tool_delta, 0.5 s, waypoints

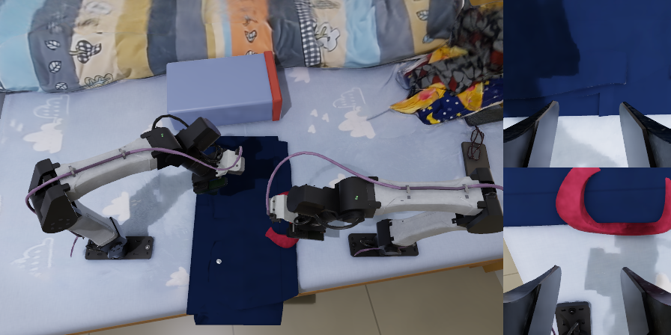R 127 835 242, -41 91 9, 4 -8 100, 56. L -119 839 365, 52 85 -4, -2 -4 -100, 56. Camera 983, -2 90 44, 100 2 0

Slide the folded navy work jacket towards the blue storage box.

R478629503513505496501 L498635497508489495500
